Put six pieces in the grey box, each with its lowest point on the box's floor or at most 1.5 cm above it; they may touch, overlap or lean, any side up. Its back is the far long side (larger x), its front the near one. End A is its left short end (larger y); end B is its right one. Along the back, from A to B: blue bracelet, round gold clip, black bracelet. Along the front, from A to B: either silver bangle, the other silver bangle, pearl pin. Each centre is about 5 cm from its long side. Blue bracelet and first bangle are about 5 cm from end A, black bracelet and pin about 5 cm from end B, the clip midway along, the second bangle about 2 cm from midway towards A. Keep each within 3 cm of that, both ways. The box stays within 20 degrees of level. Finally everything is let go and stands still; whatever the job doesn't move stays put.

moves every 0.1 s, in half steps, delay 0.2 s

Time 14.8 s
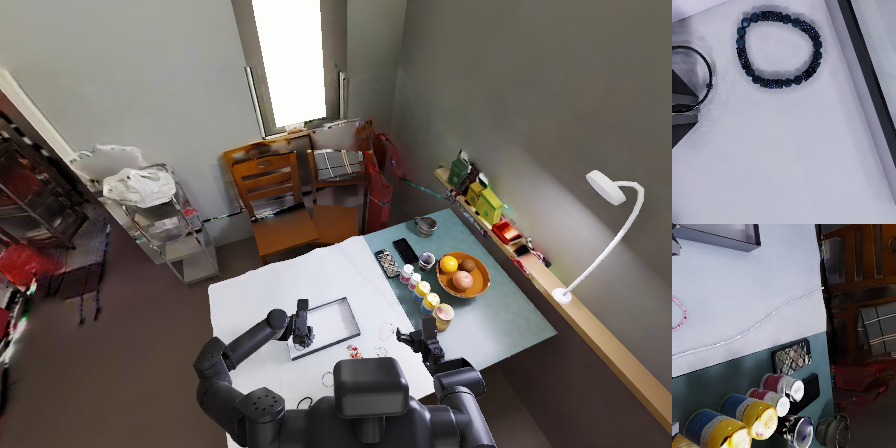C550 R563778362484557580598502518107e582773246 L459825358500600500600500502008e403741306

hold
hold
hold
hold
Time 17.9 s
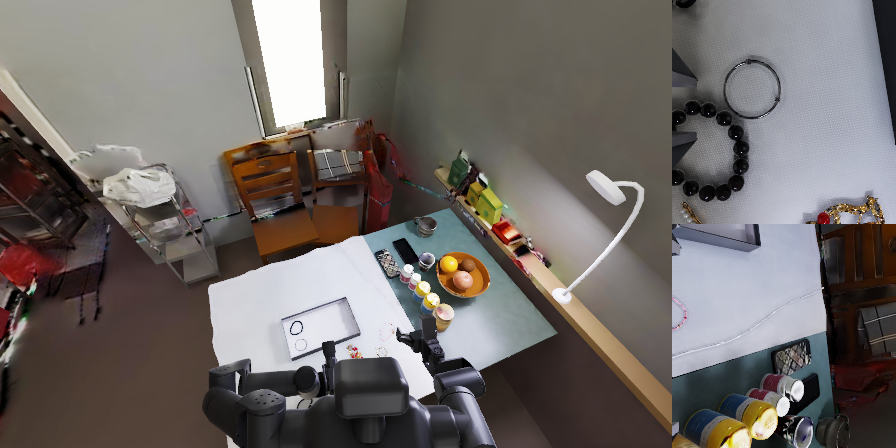C550 R563778362484557580598502518107e582773246 L491818313500600500598500519034e407753298

L500532496
L500524498e505494516
L500516498e502490522
L500506502502500500466
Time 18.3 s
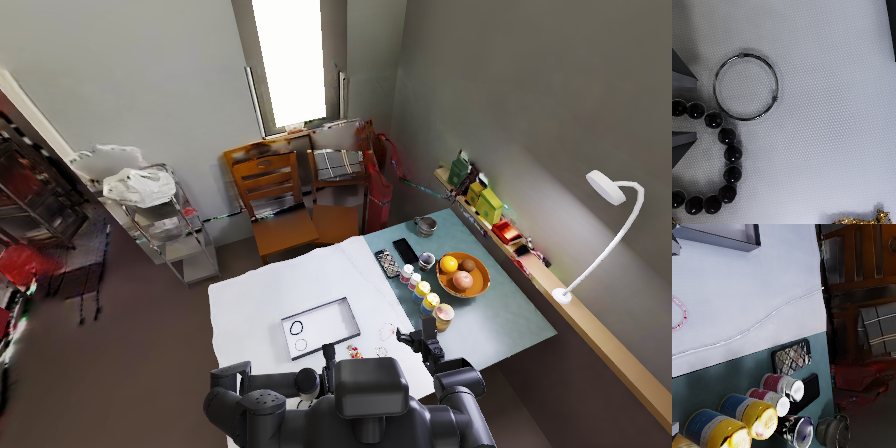C550 R563778362484557580598502518107e582773246 L491824313500600500598500519034e408754297

L500502502500500500466
L502500502500500500478
L502500502500500500482
L502500502500500500482
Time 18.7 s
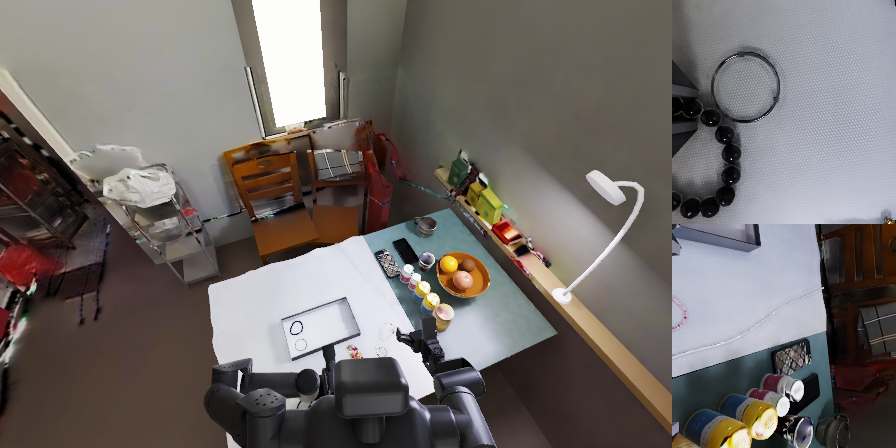C550 R563778362484557580598502518107e582773246 L490826312500600500598500519019e408752299

L500500502500500500482
L500484502
L500468504
L502444518
L502430530
L501440542e495462540
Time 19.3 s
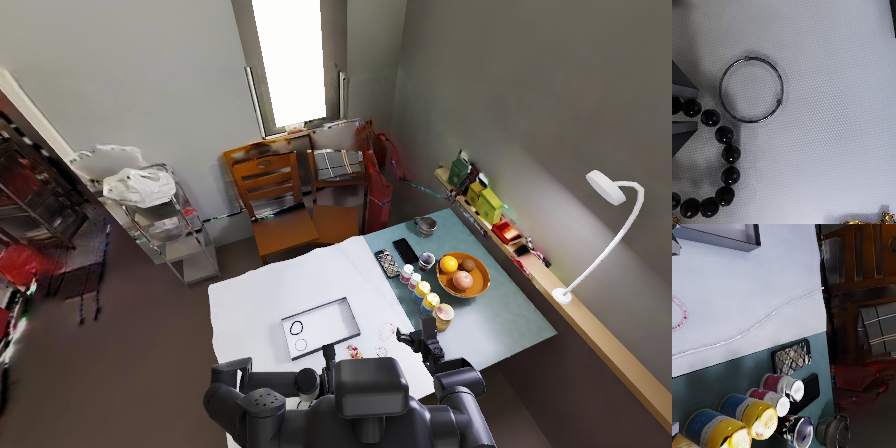C550 R563778362484557580598502518107e582773246 L490822312499600499598501519019e407751300

L498456546e494458544
L497478532
L501492514
hold
